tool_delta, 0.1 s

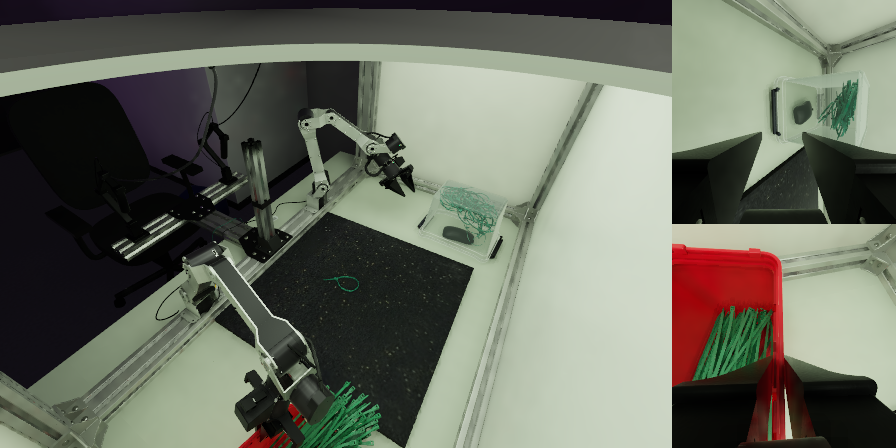R -146 726 218, -32 90 -30, -68 0 73, 8. L 278 710 1035, 63 70 -33, 55 -71 -45, 50. Camera 820, 0 64 76, 100 0 0

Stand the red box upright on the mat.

R499500496501500499492 L500501499499501499501
